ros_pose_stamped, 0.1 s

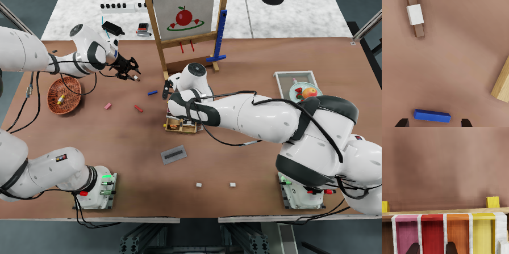R 373 117 115, 6 34 -94, 99 -12 2, 25. L 570 348 145, 13 -34 -93, 57 -74 35, 48. Camera -58 18 928, 36 1 -93, 0 -100 -1
right_pose: {position: {x: 0.3728, y: 0.1170, z: 0.1147}, orientation: {x: -0.734, y: -0.656, z: -0.136, w: 0.108}}
right_gripper: {position: 0.0250}
left_pose: {position: {x: 0.5696, y: 0.3479, z: 0.1446}, orientation: {x: 0.932, y: 0.309, z: 0.008, w: 0.186}}
left_gripper: {position: 0.0484}

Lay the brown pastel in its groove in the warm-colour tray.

right_pose: {position: {x: 0.3817, y: 0.1240, z: 0.0813}, orientation: {x: -0.739, y: -0.666, z: -0.095, w: 0.043}}
right_gripper: {position: 0.0003}
left_pose: {position: {x: 0.6140, y: 0.3659, z: 0.1120}, orientation: {x: 0.933, y: 0.347, z: 0.000, w: 0.091}}
left_gripper: {position: 0.0477}
